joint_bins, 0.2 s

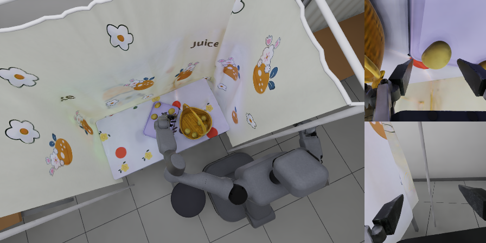R joints -98 64 74 135 40 -34 -24, 418 -328 233, 93 26 -26, 27 -96 0, 88. L joints 130 46 -60 -69 80 -20 -28, 648 343 57, 42 -33 -85, 53 84 -7, 69. Camera 233 404 1470, 22 -8 -97, -40 -92 -1

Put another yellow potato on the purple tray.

128 128 128 128 128 128 128 255 94 130 146 103 167 120 109 198
